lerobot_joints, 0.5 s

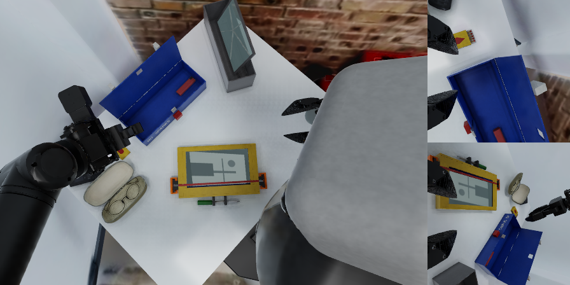R joints 98 -41 -30 -157 -17 1 13, 169 -155 193, 57 60 -55, 73 -69 1, 51. L joints 80 132 64 -99 129 38 30, 476 148 122, 26 -25 -93, -39 -91 13, 56. Camera 183 100 854, 13 -14 -98, -72 -69 0
{"right_j1.pos": 98.2, "right_j2.pos": -41.4, "right_j3.pos": -30.1, "right_j4.pos": -157.5, "right_j5.pos": -16.9, "right_j6.pos": 1.0, "right_j7.pos": 12.7, "right_grip.pos": 55, "left_j1.pos": 80.4, "left_j2.pos": 132.2, "left_j3.pos": 63.6, "left_j4.pos": -98.9, "left_j5.pos": 128.9, "left_j6.pos": 38.3, "left_j7.pos": 29.5, "left_grip.pos": 61}

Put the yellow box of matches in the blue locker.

{"right_j1.pos": 98.2, "right_j2.pos": -41.4, "right_j3.pos": -30.1, "right_j4.pos": -157.5, "right_j5.pos": -16.9, "right_j6.pos": 1.0, "right_j7.pos": 12.7, "right_grip.pos": 57, "left_j1.pos": 84.3, "left_j2.pos": 134.4, "left_j3.pos": 62.2, "left_j4.pos": -93.7, "left_j5.pos": 139.6, "left_j6.pos": 30.0, "left_j7.pos": 43.2, "left_grip.pos": 63}
